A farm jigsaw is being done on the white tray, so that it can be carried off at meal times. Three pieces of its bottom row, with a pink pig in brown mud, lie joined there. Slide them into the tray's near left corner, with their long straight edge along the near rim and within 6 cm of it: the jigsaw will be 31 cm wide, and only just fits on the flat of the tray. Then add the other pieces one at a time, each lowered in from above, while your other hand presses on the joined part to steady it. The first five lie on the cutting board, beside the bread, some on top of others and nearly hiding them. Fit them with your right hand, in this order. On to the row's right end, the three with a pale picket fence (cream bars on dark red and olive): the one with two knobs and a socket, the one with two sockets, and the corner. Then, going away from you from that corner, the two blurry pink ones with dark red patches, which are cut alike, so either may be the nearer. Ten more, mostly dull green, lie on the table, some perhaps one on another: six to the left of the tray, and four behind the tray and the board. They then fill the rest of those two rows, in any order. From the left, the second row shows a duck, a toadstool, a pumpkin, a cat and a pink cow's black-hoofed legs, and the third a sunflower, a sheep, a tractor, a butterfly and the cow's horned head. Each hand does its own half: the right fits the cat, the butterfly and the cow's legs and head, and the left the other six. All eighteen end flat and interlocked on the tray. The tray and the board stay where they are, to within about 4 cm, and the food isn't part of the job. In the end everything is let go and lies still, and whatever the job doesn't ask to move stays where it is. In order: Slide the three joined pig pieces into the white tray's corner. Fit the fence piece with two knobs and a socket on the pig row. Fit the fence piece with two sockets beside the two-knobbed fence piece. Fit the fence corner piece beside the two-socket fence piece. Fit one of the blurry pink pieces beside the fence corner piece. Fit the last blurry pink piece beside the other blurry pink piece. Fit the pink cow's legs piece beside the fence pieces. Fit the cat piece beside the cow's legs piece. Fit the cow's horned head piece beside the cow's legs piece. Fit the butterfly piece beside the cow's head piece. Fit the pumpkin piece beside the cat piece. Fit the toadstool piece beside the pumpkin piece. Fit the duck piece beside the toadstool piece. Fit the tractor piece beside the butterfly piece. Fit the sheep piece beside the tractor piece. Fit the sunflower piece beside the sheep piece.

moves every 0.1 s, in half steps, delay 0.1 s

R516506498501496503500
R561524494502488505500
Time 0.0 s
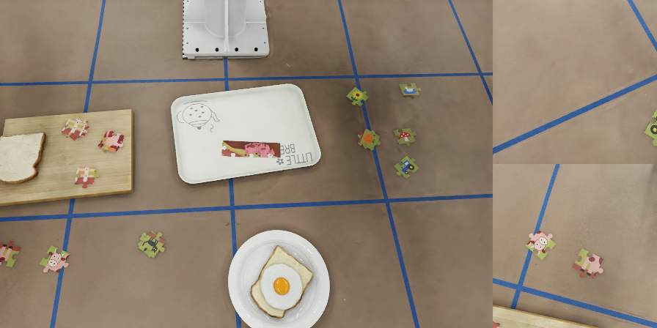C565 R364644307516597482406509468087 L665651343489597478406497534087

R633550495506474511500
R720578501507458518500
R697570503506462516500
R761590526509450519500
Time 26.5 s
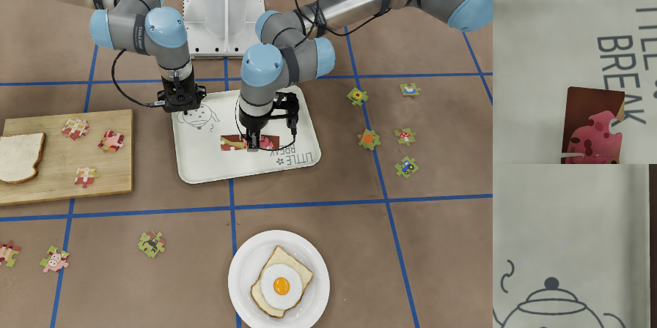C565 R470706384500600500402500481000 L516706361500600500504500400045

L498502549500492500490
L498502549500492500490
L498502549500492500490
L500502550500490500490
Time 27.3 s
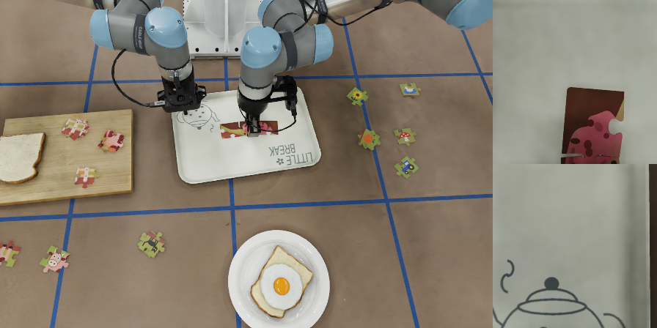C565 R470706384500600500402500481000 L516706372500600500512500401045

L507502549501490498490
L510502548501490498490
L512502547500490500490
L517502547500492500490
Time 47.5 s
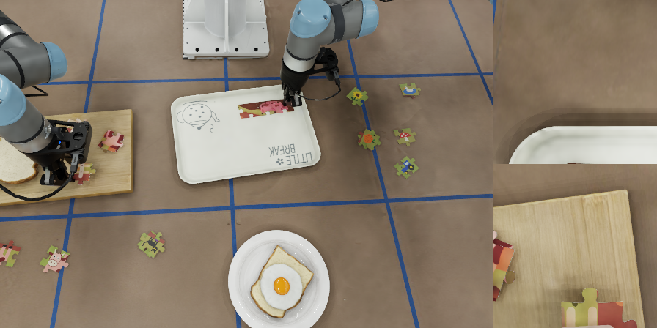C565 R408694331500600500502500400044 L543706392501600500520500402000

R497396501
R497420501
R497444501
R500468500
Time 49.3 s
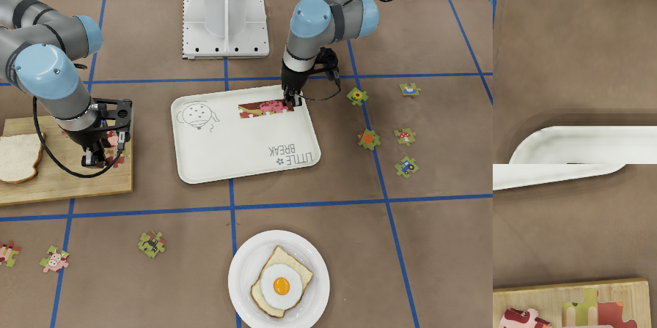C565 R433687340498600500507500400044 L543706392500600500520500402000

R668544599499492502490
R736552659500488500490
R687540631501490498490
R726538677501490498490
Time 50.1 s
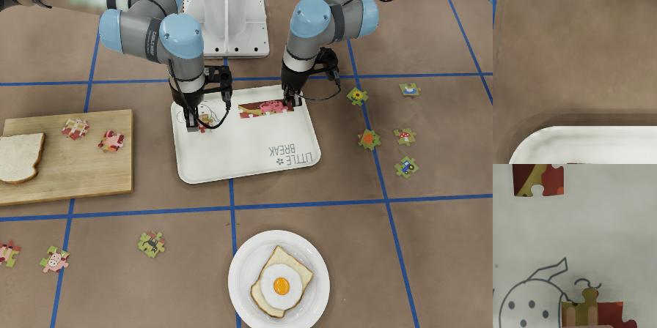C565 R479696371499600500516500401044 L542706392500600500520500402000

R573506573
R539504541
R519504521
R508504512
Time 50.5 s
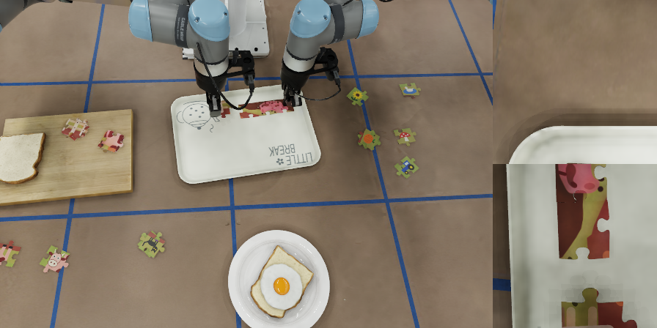C565 R490697381500600500517500401044 L542706392500600500520500402000

R504504506
R500504504
hold
hold
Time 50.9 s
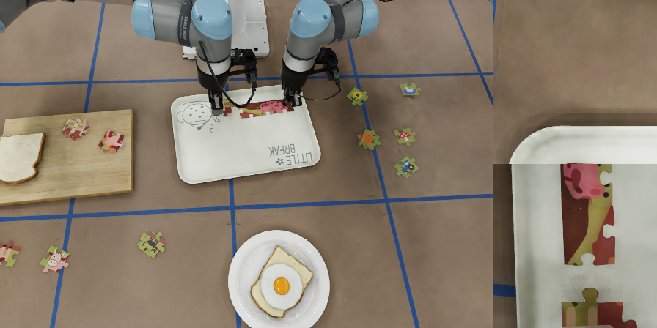C565 R491697383500600500517500401044 L542706392500600500520500402000

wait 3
R511514500
R536540503
R550552506
R547544507
R534532506
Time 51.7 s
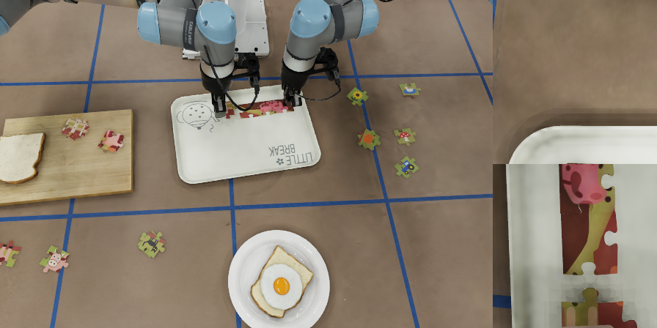C565 R494701383500600500517500401044 L542706392500600500520500402000

R520518504
R512508503
R506502501
R504500500
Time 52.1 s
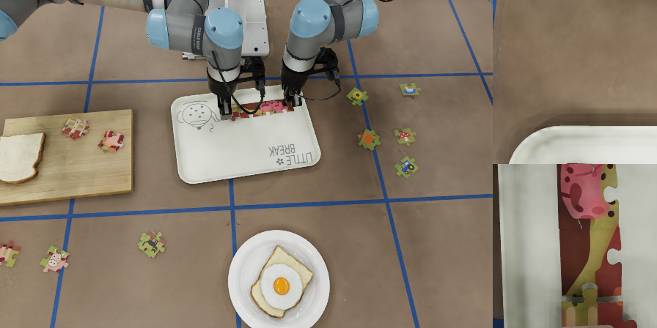C565 R497704384500600500517500401044 L542706392500600500520500402000

R504498500
hold
hold
hold
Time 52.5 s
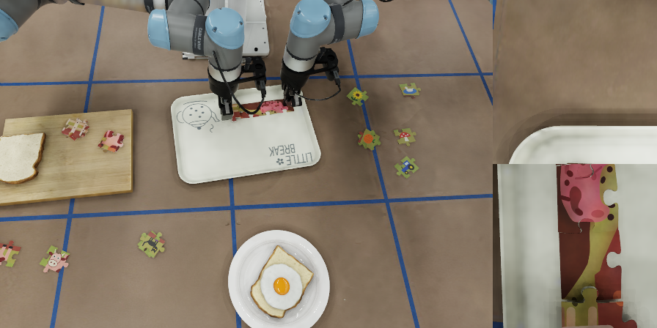C565 R497704384500600500517500401044 L542706392500600500520500402000

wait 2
R498502499
R497504501
R499506502
R499508502
R499510502
R497508501
R498506499
R498504499
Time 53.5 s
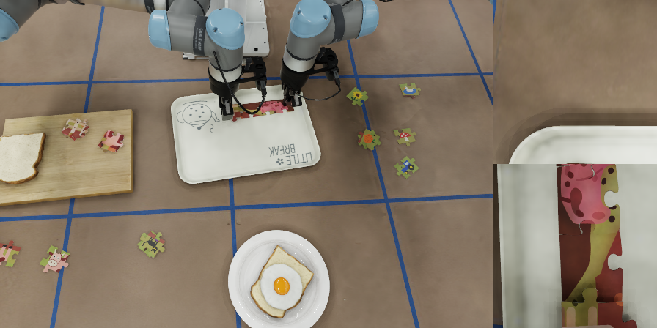C565 R497705384500600500517500401044 L542706392500600500520500402000

R498504499
hold
hold
hold
hold
hold
hold
hold
hold
hold
hold
R498500499
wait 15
R500500500500498500514
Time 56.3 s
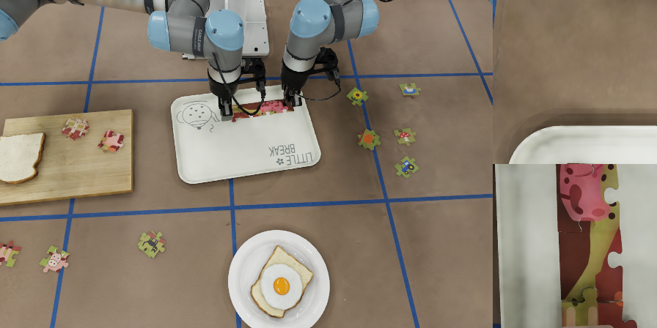C565 R497705384500600500517500401044 L542706392500600500520500402000

R500500500500498500511
R500500500500498500511
R500500500500500500511
R500490500
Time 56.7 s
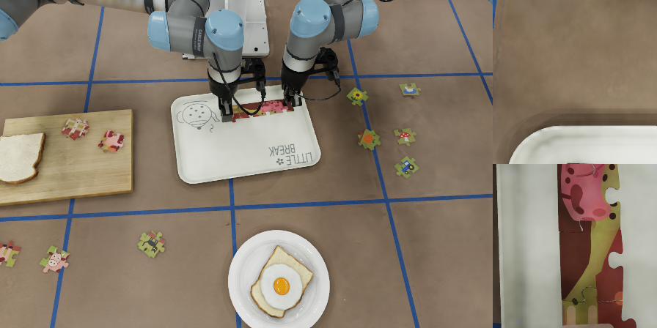C565 R497705384500600500518500402054 L542706392500600500520500402000

R500480500
R500458500
R500442500
R500428500
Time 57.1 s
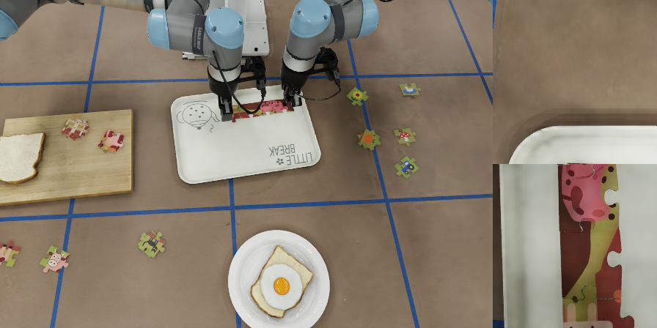C565 R497703384500600500518500402054 L542706392500600500520500402000

R502420501
R502414501
R502412501
R502410501
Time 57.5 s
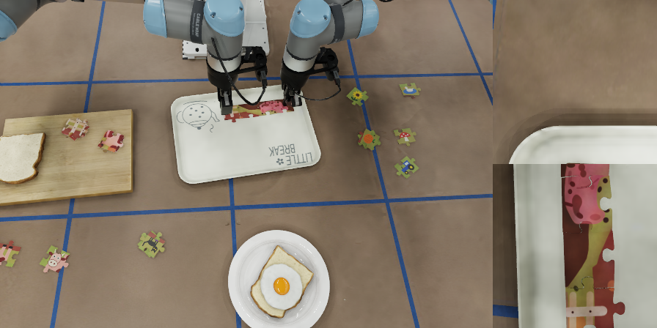C565 R497695384500600500517500402054 L542706392500600500520500402000

R502410501
R503410499
R503410499
R504432500
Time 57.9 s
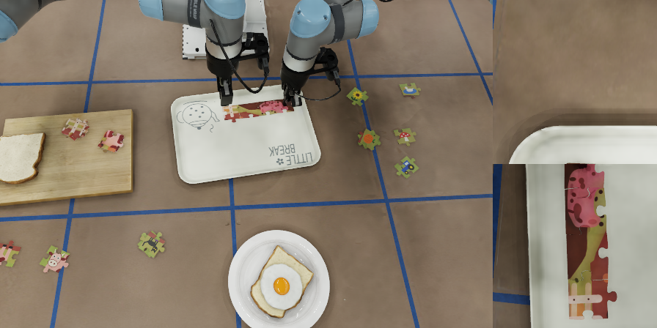C565 R497684384500600500517500402054 L542706392500600500520500402000

R504452502
R504472502
R502484501
R502492501
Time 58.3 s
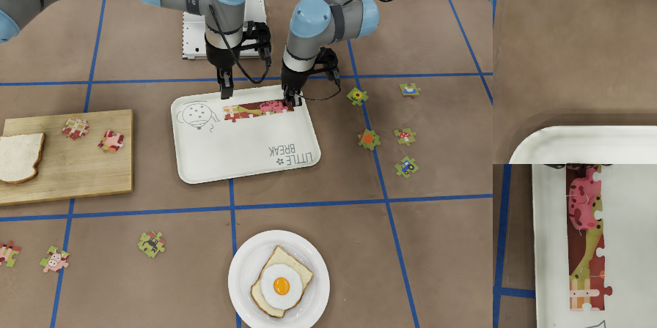C565 R497678384500600500517500402054 L542706392500600500520500402000

R502494501
R503496499
hold
hold
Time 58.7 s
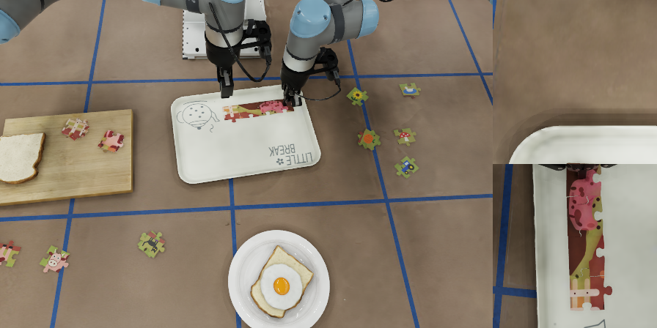C565 R497677384500600500517500402054 L542706392500600500520500402000

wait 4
R489508495
R460524482500504500500
R413546464499510502500
R353570443499518502500
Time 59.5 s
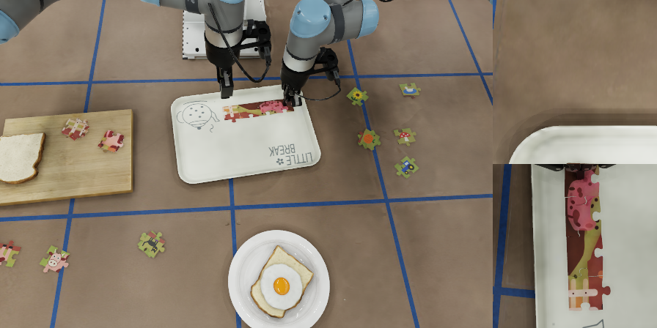C565 R496677383500600500517500401054 L542706392500600500520500402000

R294584426499524502500
R238590415499532502500
R282570434499526502500
R248562437500530500500
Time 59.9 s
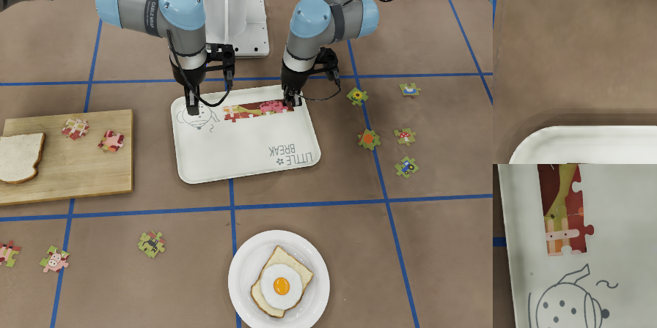C565 R474687375499600500508500400054 L542706392500600500520500402000

R221552444500532500500
R274536459500526500500
R242526467500530500500
R226512479500532500500
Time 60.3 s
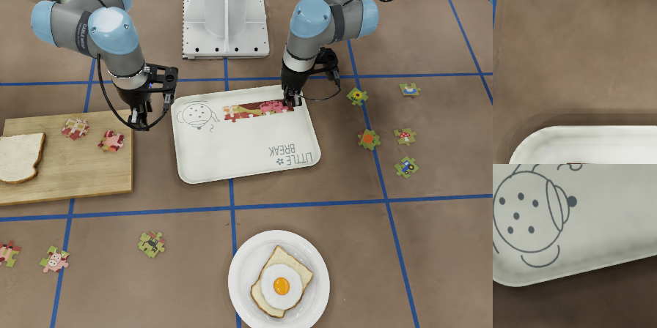C565 R445694367499600500496500400054 L542706392500600500520500402000

R280506490500526500500
R264494500500528500500
R269484511501528498500
R274474520501528498500
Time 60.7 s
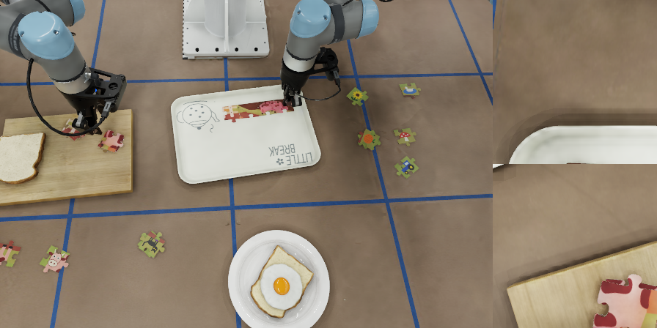C565 R416695365499600500484500401054 L542706392500600500520500402000

R295470525501526498500
R344474524500520500500
R396480518500512500500
R440488513500508500500
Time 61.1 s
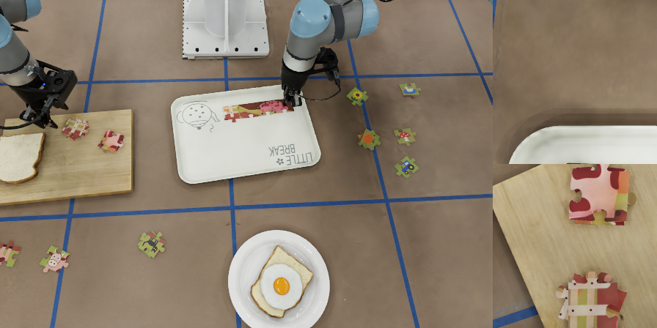C565 R391692367500600500474500404054 L542706392500600500520500402000

R468492508
R485496504
R492498503
R497498503
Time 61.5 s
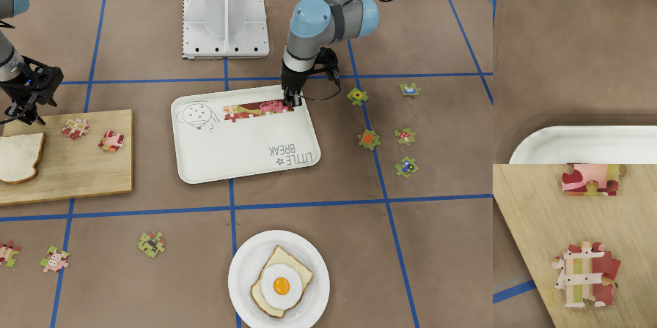C565 R386691368500600500471500404054 L542706392500600500520500402000

hold
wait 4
R518520493
R553558484500496500500
R570576478
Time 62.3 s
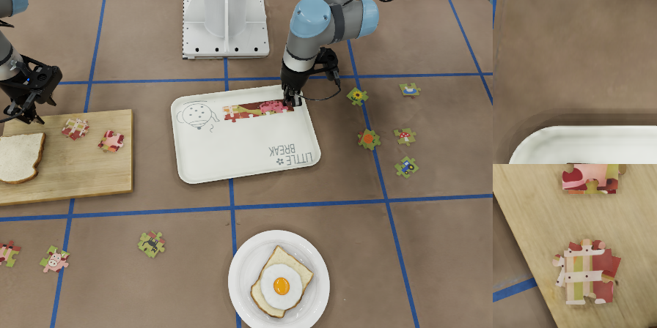C565 R386691369500600500471500404054 L542706392500600500520500402000

R565570480
R548550486
R529530493
R515516496
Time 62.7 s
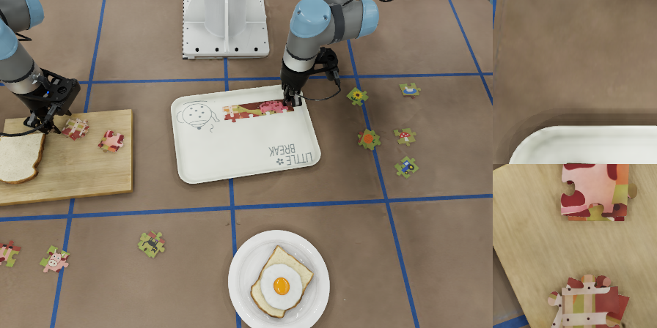C565 R393699366500600500472500404054 L542706392500600500520500402000

R507508499
R503504499
hold
hold
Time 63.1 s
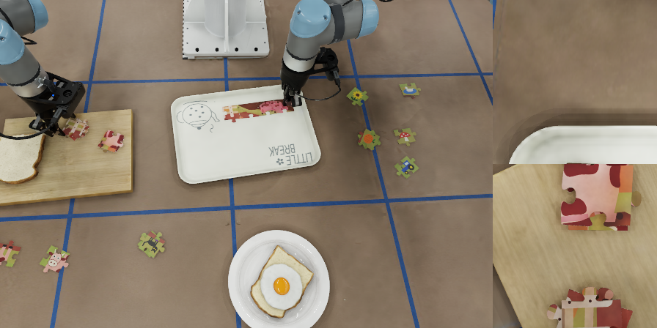C565 R395701366500600500473500404054 L542706392500600500520500402000

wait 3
R497500501
R497502501
R500504500
R500506500
R500508500
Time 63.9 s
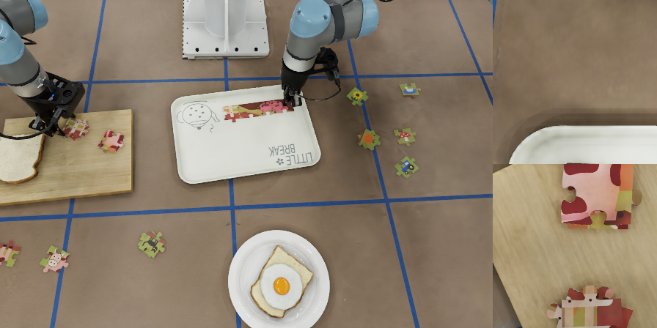C565 R395701366500600500473500404054 L542706392500600500520500402000

R500510500
R500510500
R502508501
R502506501
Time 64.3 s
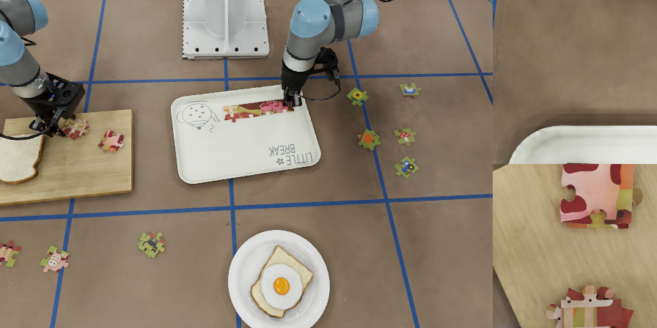C565 R394701366500600500473500404054 L542706392500600500520500402000

R503504499
R503502499
R503502499500500500494
R503502499500500500494
R502502501500500500494
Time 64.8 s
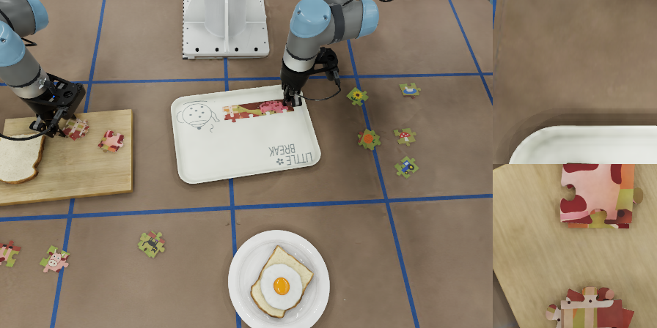C565 R395702366500600500473500404054 L542706392500600500520500402000

hold
R500500500500500500494
R500500500500500500494
R500500500500500500494
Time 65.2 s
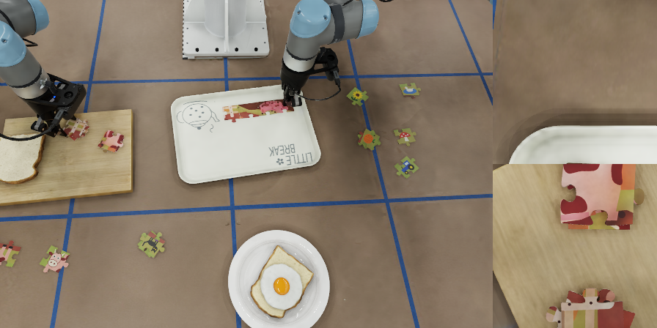C565 R395702366500600500473500404048 L542706392500600500520500402000

hold
R500500500500500500494
R500500500500500500494
R500500500500500500494
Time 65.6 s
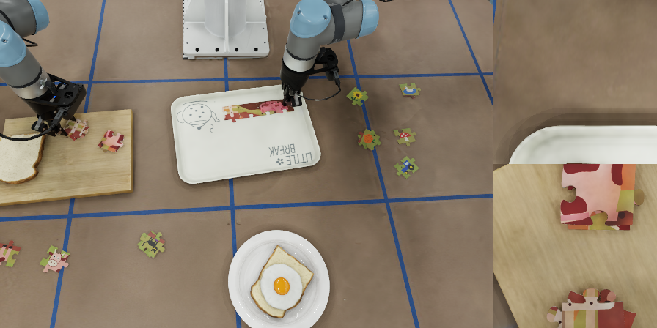C565 R395702366500600500473500404044 L542706392500600500520500402000

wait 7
R500490500
R500480500
R500458500
R498438499
R498424499
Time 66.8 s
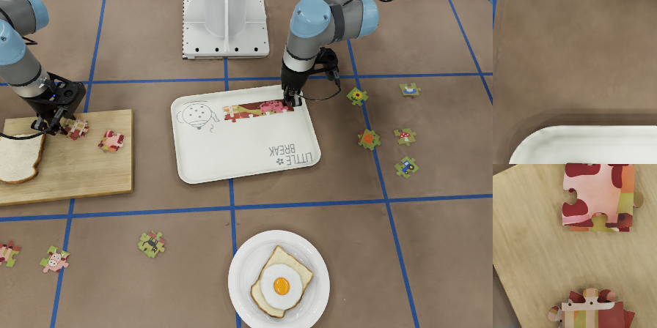C565 R395700366500600500473500404044 L542706392500600500520500402000

R498416499
R498412499
R498410499
R497408501
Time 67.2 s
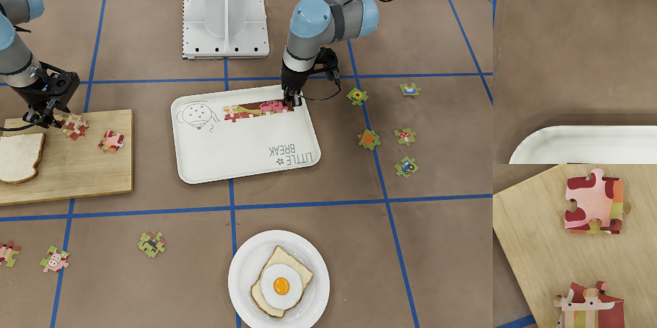C565 R395691366500600500473500404043 L542706392500600500520500402000

R497408501
R497428501
R497450501
R498470499
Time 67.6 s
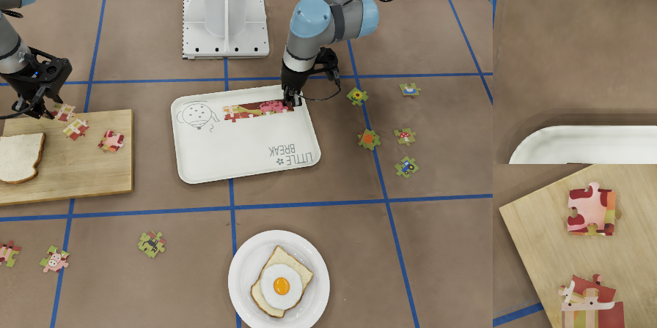C565 R395681366500600500473500404043 L542706392500600500520500402000

R498484499
R498492499
R498496499
hold
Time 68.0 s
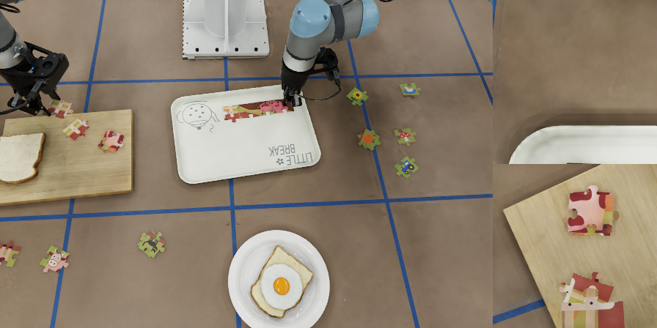C565 R395678366500600500473500404043 L542706392500600500520500402000

hold
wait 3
R516510498500496500490
R560530491499488502490
R627558488499476502490
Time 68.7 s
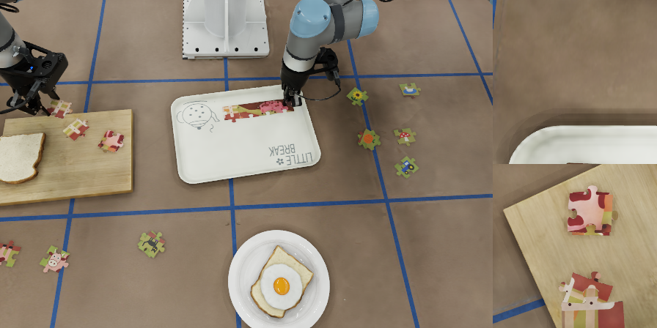C565 R395678366500600500473500404043 L542706392500600500520500402000

R708586492499464502490
R685574495499468502490
R745584513499460502490
R794580536500454500490
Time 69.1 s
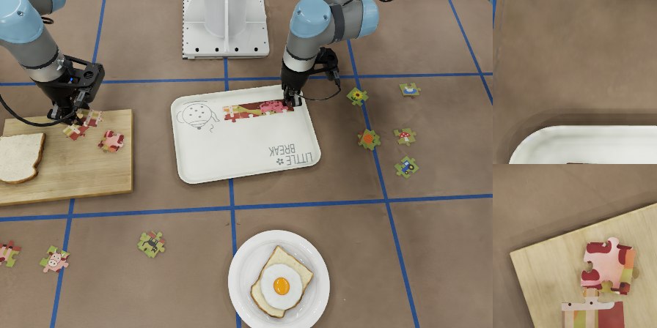C565 R414686364499600500484500401043 L542706392500600500520500402000

R746562537500462500490
R783556562500458500490
R709536551500470500490
R731528572500466500490
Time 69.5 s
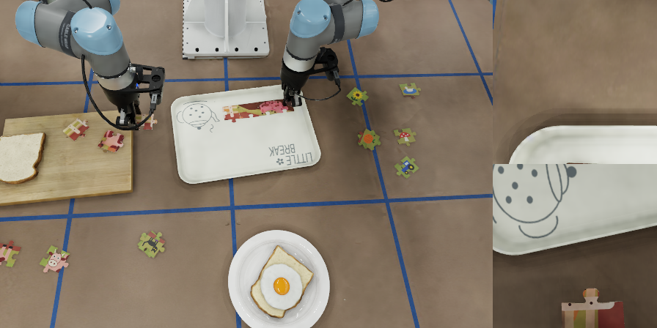C565 R445695368499600500501500400043 L542706392500600500520500402000

R727518581501468498490
R700510576501472498490
R647504559501480498490
R592500540500486500490
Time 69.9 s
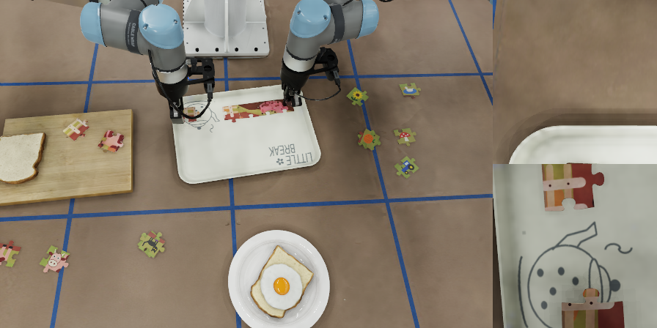C565 R470697376500600500514500401043 L542706392500600500520500402000

R551500522500492500490
R525500513
R513500506
R507500505
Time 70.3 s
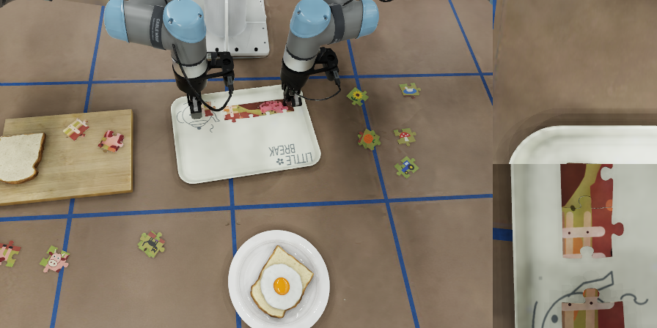C565 R478697380500600500518500402043 L542706392500600500520500402000

R504500502
hold
hold
hold
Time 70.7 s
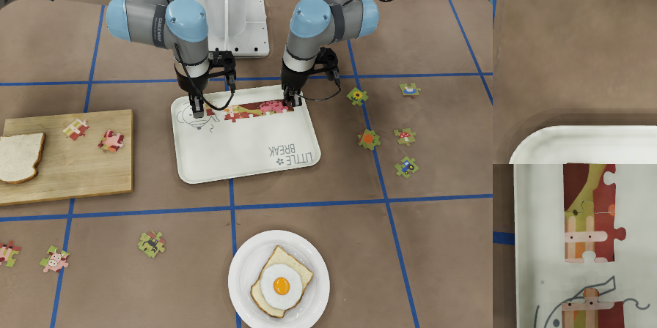C565 R479698380500600500519500402043 L542706392500600500520500402000

hold
R513514501
R538540508
R551552509500502500490
R546546509
R534532506
R520518504
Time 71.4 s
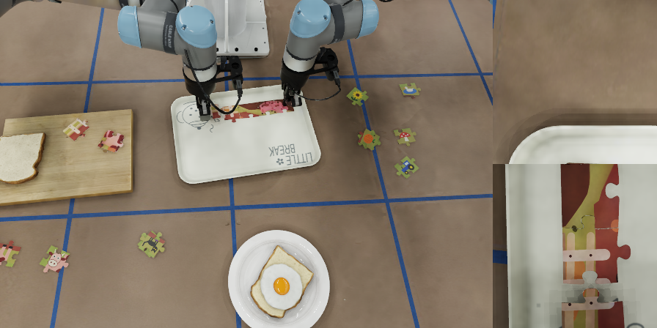C565 R484702381500600500518500402043 L542706392500600500520500402000

R510508502
R506504502
hold
hold
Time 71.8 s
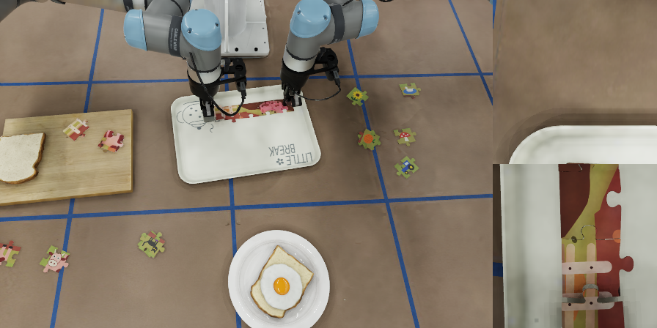C565 R485704381500600500518500402043 L542706392500600500520500402000

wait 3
R498502499
R498504499
R498506499
R498508499
R498508499
R498506499
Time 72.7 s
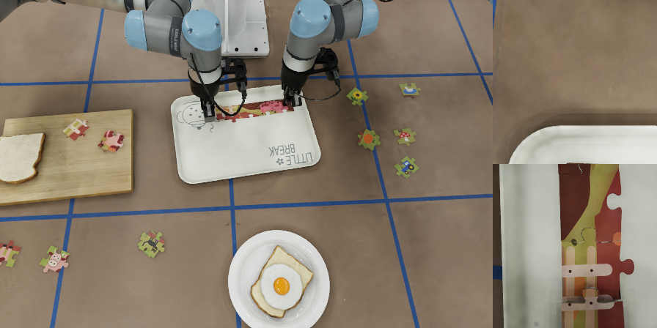C565 R486705381500600500518500402043 L542706392500600500520500402000

R498504499
hold
hold
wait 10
R500500500500500500514
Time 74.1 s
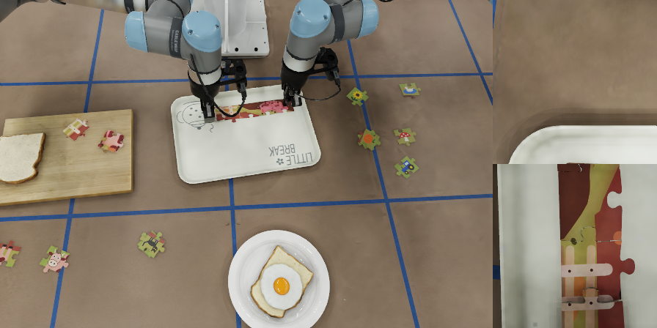C565 R486705381500600500518500402043 L542706392500600500520500402000

R500500500500502500512
R500500500500500500512
R500500500500500500512
R500490500
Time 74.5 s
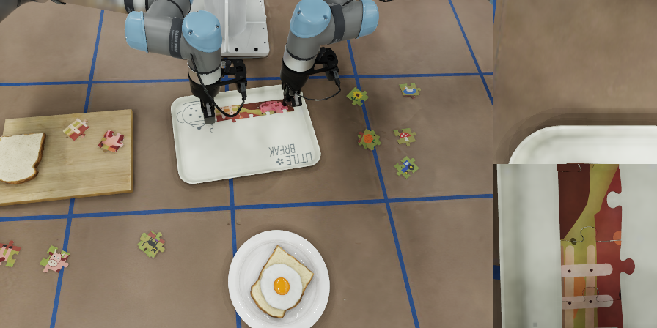C565 R486705381500600500518500402054 L542706392500600500520500402000

R500480500
R500462500
R500446500
R501434498
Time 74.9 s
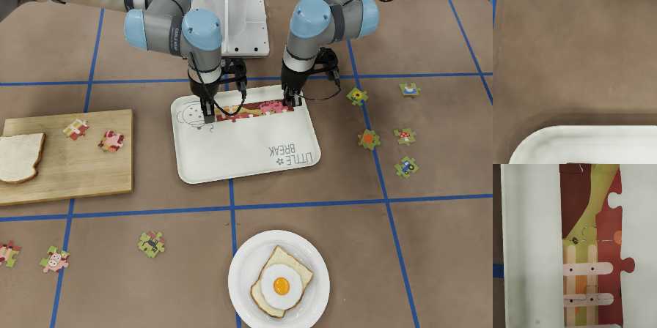C565 R486703382499600500518500402055 L542706392500600500520500402000

R501426498
R503420499
R505418498
R504436500
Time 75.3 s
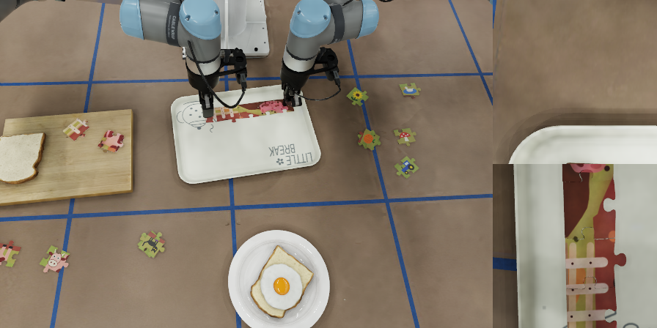C565 R485696382499600500518500402055 L542706392500600500520500402000

R503454497
R503472499
R503484499
R503490499
